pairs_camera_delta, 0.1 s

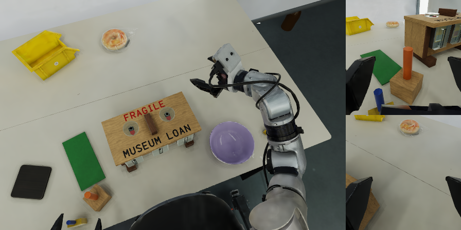R 80 -121 609, -72 -34 60, 60 -74 30, 82. L -215 246 519, 13 -90 41, 99 13 -4, 82. Camera 688, 0 -42 -91

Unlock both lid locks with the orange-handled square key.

L: position x=+1 y=-2 z=+4 rotation rx=+0.0 ry=-1.2 rz=-2.6 grip=-38
